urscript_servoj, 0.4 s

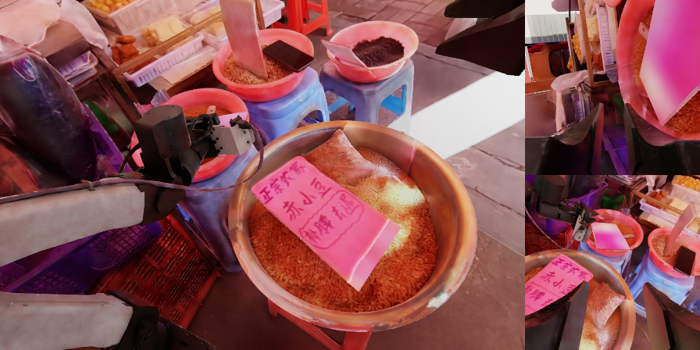R joints 15 116 108 16 -78 -4, 445 -21 856, -5 100 3, 98 4 19, 56. L joints 1 76 31 27 -20 78, 380 409 663, 89 36 -30, -24 -20 -95, 21. Camera 67 -2 1057, 47 41 -78, 42 -88 -20
servoj([0.2576, 2.0298, 1.8824, 0.2795, -1.3566, -0.0621]) # right
rq_move(91) # right
servoj([0.0207, 1.3338, 0.5412, 0.4752, -0.3419, 1.3641]) # left
rq_move(193) # left

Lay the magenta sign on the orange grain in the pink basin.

halt
